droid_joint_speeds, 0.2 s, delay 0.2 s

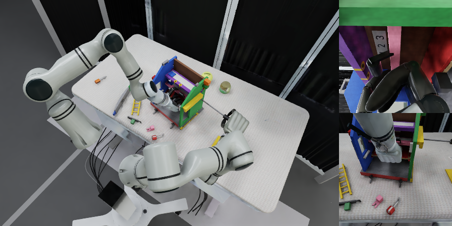R joints 50 -92 -18 -87 -39 104 3, 453 -251 129, 45 70 -55, 85 -15 50, 18, tips -15 99 106, -32 116 132, -29 87 77, -41 86 60, -60 81 54. L joints -113 -90 -2 -88 -60 40 -123, 462 25 132, 94 35 3, 3 0 -100, 11, tips 14 97 105, 40 108 134, 36 84 80, 48 85 63, 64 81 53. Camera -136 -338 976, 46 31 -83, 57 -82 0

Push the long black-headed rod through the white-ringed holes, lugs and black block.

[0.02, -0.03, 0.02, 0.01, 0.02, -0.01, -0.02, 1.00, 0.000, 0.000, 0.000, 0.000, 0.000, 0.000, 0.000, 0.000, 0.000, 0.000, 0.000, 0.000, 0.000, 0.000, 0.000, 0.00, 0.00, 0.00, 0.00, 0.00, 0.00, 0.00, 1.00, 0.000, 0.000, 0.000, 0.000, 0.000, 0.000, 0.000, 0.000, 0.000, 0.000, 0.000, 0.000, 0.000, 0.000, 0.000]
